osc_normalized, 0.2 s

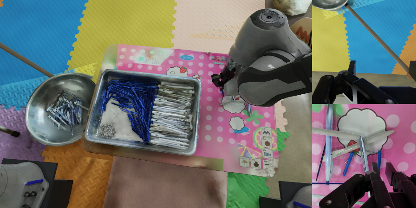R 395 -210 302, 0 0 -100, -13 99 0, 20. L 346 819 671, 49 -3 -87, 0 100 -3, 89. Camera 51 -8 984, 36 7 -93, 8 -100 -5

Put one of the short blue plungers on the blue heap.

[0.004, 0.003, -0.017, 0.000, 0.000, 0.000, 0.55, 0.000, 0.000, 0.000, 0.000, 0.000, 0.000, -1.00]
